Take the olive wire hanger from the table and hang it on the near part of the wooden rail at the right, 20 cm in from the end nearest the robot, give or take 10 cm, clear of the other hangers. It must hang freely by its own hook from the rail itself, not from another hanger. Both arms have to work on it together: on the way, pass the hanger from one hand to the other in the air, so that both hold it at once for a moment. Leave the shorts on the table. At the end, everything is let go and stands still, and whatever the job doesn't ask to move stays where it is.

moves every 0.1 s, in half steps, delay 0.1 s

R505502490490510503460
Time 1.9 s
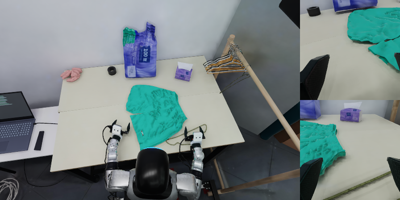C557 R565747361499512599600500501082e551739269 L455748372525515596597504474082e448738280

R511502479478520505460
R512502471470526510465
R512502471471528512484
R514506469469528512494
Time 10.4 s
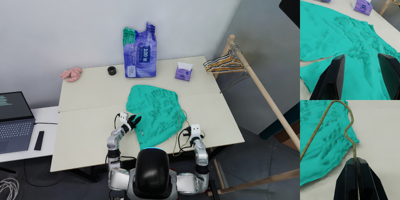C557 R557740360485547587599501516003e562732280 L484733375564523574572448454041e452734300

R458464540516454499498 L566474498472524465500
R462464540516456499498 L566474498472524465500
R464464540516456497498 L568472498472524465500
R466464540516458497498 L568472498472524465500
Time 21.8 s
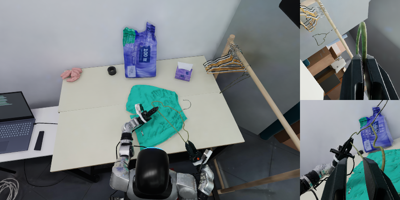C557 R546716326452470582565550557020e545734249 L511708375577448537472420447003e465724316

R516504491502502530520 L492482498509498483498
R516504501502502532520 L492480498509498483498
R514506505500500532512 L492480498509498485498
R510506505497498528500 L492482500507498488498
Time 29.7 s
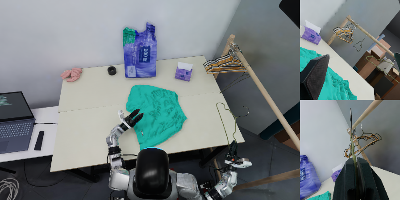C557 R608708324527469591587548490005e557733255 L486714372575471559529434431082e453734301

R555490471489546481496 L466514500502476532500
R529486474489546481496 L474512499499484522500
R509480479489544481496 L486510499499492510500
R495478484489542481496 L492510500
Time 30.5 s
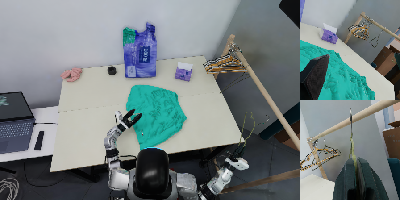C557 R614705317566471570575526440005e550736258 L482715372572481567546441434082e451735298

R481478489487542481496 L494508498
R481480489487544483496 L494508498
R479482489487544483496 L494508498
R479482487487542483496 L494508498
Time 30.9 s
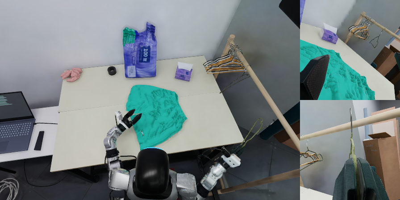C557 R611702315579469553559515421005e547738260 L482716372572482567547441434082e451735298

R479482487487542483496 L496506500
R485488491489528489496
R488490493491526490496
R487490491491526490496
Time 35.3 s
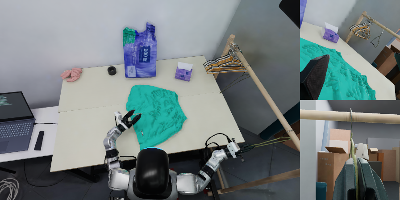C557 R630711318587454516516496401005e558736278 L481716372572482568547441435082e451735298

R504506498
R502502498
R504500498
R502500498
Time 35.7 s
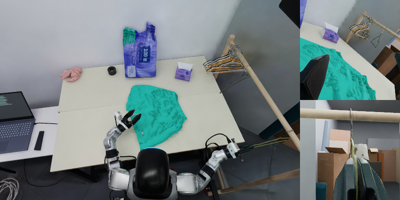C557 R631711318587453515516496401005e558735278 L481716372572482568547441435082e451735298

R502500496
R502500496
R502500498
hold
R502500498
R502500498
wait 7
R502500498500500498518
R502500498500500498518
R500500500500500498514
hold
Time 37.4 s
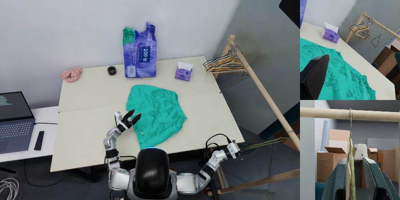C557 R631712318587453515515497401021e558735279 L481716372572482568547441435082e451735298

hold
hold
hold
R474500497500498500540
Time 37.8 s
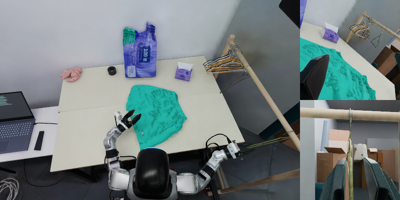C557 R631712317587453515515497401022e558736278 L481716372572482568547441435082e451735298

R456502494500498500540
R446502495500498500540
R464498500500500498528
R470498500500500498516
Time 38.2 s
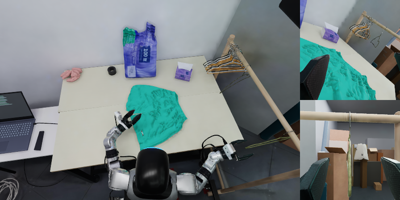C557 R624712316587452515515497401076e554738275 L481716372572482568547441435082e451735298

R472502499498500500506
R470504500
R474502499
R478502499
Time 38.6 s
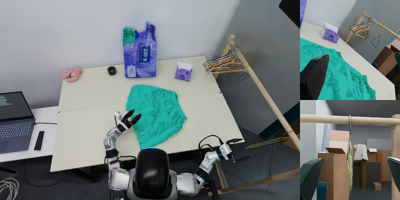C557 R620712316587452514515497401082e551739274 L481716372572482568547441435082e451735298

R480504499
R480504499
R480506499
R484504501
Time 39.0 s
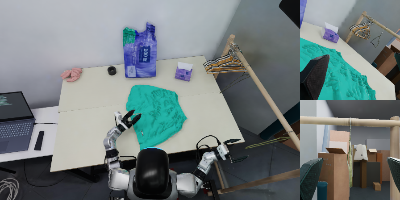C557 R617712316587452514515497401082e549740273 L481716372572482568547441435082e451735298

R490504501
R494504500
R496506500
R496504500
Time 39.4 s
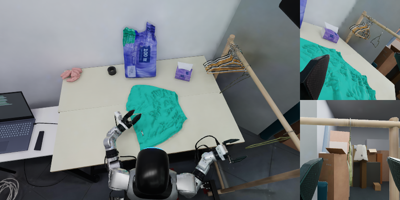C557 R616712315587452515515497401082e548740273 L481716372572482568547441435082e451735298

R496504502
R496504502
R498506500
R498506500
R498506500
R498506500
R498506500
R498504502
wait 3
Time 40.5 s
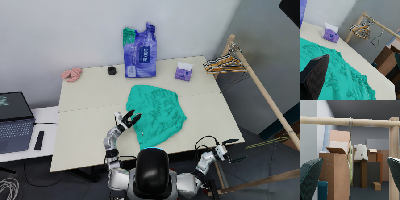C557 R616713316587452515515497401082e548740272 L481716372572482568547441435082e451735298

hold
hold
hold
hold
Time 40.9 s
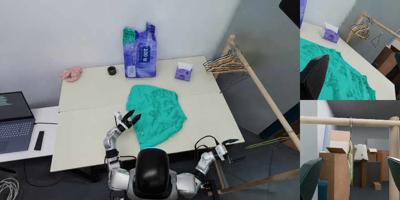C557 R616713316587453515515497401082e548740272 L481716372572482568547441435082e451735298

hold
hold
hold
hold
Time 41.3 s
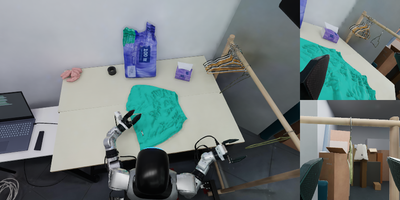C557 R616713316587453515515497401082e548740272 L481716372572482568547441435082e451735298

hold
hold
hold
hold
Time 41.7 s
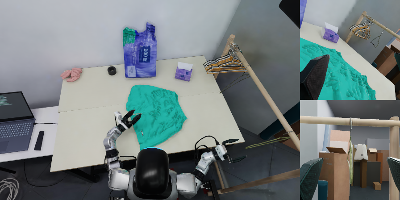C557 R616713316587453515515497401082e548740272 L481716372572482568547441435082e451735298

done
